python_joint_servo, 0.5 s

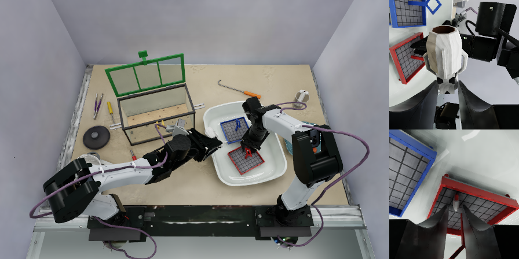R joints 18 99 59 -48 2 57, 258 -198 33, 5 -4 -100, -63 -78 0, 19. L joints -58 80 36 25 -9 -89, 220 -59 174, 63 -71 -33, 17 -29 94, 28. Camera -150 22 976, 47 0 -88, -1 -100 0
right.servo_j([0.311, 1.724, 1.038, -0.841, 0.043, 0.991])
right.gripper.move(0.019)
left.servo_j([-1.012, 1.399, 0.628, 0.433, -0.151, -1.555])
left.gripper.move(0.028)

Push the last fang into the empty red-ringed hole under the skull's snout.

right.servo_j([0.300, 1.725, 1.043, -0.845, 0.044, 1.004])
right.gripper.move(0.017)
left.gripper.move(0.000)
